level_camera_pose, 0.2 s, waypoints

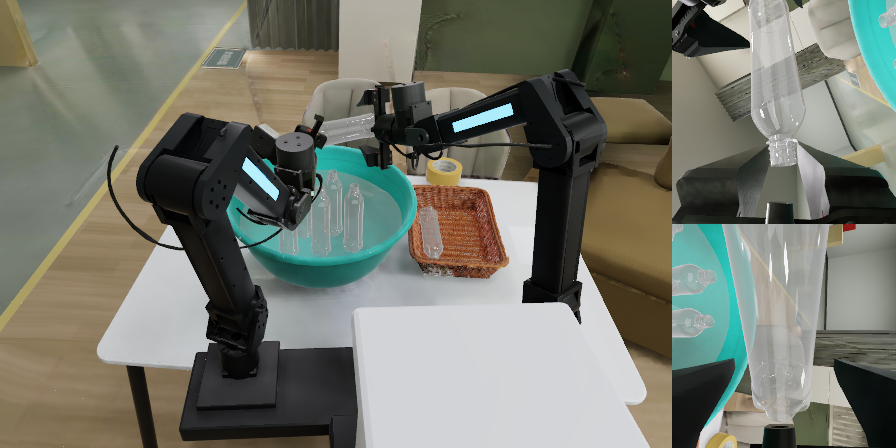R 61 471 947, -49 35 80, -8 -93 36, 85. L -55 443 845, 2 -4 100, -43 90 4, 24. Camera 847, 1 62 79, 100 -1 0
R515618487451535580492407536085 L486611461502496600457590504024

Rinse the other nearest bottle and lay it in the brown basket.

R514619489451535580492407536029 L486611461501496600457590504000
